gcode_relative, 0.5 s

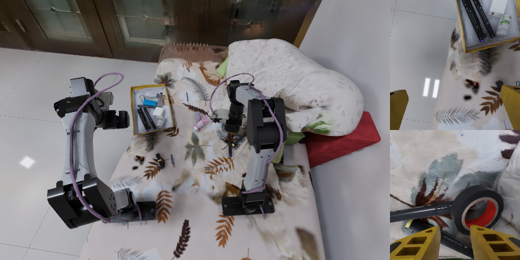R 345 -215 54, -3 0 -100, 96 -26 -3, 30. L 276 277 230, 44 -1 -90, 2 -100 2, 94. Camera -179 -8 868, 54 -3 -84, -5 -100 0

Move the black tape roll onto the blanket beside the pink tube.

T1 G91 G1 X-0.6 Y-0.4 Z-11.6 A0.0 B0.0 C0.0 S29.2
T2 G91 G1 X-0.4 Y1.0 Z0.1 A0.2 B0.0 C0.2 S94.1
